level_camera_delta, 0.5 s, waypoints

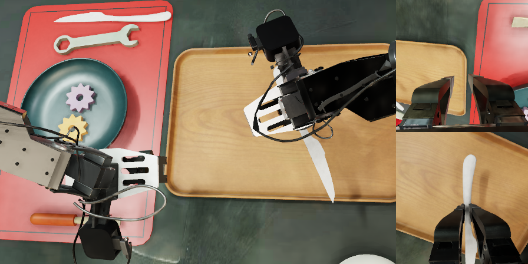R -3 769 300, -14 94 32, 94 2 34, 11. L -222 764 215, 24 96 17, -97 23 8, 30. Camera 841, -18 93 33, 98 19 0

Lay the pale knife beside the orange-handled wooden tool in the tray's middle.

R502542542503549498489 L509551531501501501499
